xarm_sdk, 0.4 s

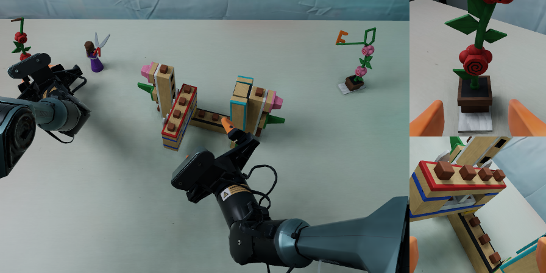R 295 -32 118, 90 25 -37, 44 -67 61, 97. L 526 368 37, 74 58 -35, 61 -79 -1, 53. Camera -11 -3 706, 48 -3 -88, -2 -100 2
right.set_servo_cartesian([295.0, -31.8, 118.3, 121.2, -44.9, 82.7])
right.set_gripper_position(828)
left.set_servo_cartesian([526.4, 368.0, 37.2, -179.1, -69.8, 37.0])
left.set_gripper_position(453)

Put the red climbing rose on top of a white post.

right.set_servo_cartesian([295.0, -31.9, 118.2, 121.2, -44.9, 82.6])
right.set_gripper_position(830)
left.set_servo_cartesian([538.5, 380.6, 31.3, -178.5, -69.7, 37.2])
left.set_gripper_position(452)
